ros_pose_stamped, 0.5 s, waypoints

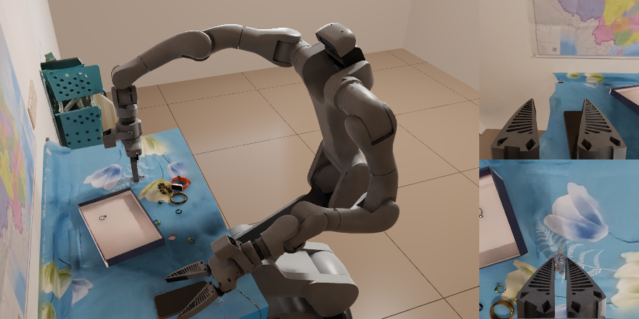R 430 -333 16, 1 0 -100, -9 -100 0, 27. L 423 336 96, 93 0 -38, 0 -100 0, 119. Base. Camera 525 1131 1060, -27 -78 -56, -95 33 0
right_pose: {position: {x: 0.4304, y: -0.3329, z: 0.0164}, orientation: {x: 0.999, y: -0.045, z: 0.003, w: 0.000}}
right_gripper: {position: 0.0274}
left_pose: {position: {x: 0.4234, y: 0.3360, z: 0.0958}, orientation: {x: -0.830, y: -0.002, z: -0.558, w: 0.002}}
left_gripper: {position: 0.1188}
base: {forward: 0.0000, left: 0.0000, turn_left: 0.000}

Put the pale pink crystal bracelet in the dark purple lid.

right_pose: {position: {x: 0.4273, y: -0.3303, z: 0.0452}, orientation: {x: 0.999, y: -0.046, z: -0.002, w: 0.000}}
right_gripper: {position: 0.0219}
left_pose: {position: {x: 0.4234, y: 0.3360, z: 0.0958}, orientation: {x: -0.830, y: -0.002, z: -0.557, w: 0.002}}
base: {forward: -0.0001, left: 0.0000, turn_left: 0.000}
